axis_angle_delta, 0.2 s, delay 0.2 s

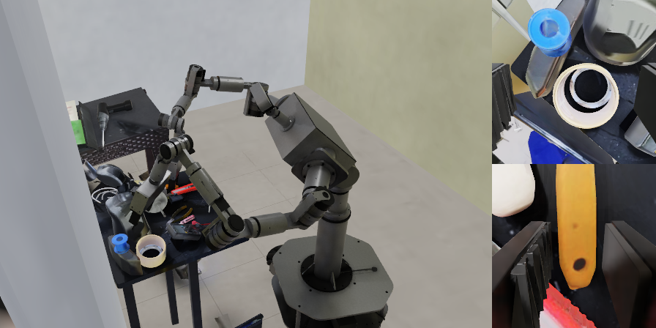R 713 -101 22, 18 -6 -98, -34 -94 0, 29. L 831 306 221, 36 -22 -91, -54 -84 -1, 68. Base. Camera 736 1565 1246, -16 -81 -56, -98 20 0

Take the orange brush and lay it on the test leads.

right position: 0.1 0.0 -0.4; gripper: 2.8
left position: 0.0 0.0 0.0; rotation: 0.27 -0.67 -0.70 0.1; gripper: 6.7
base: 0.0 0.0 0.0
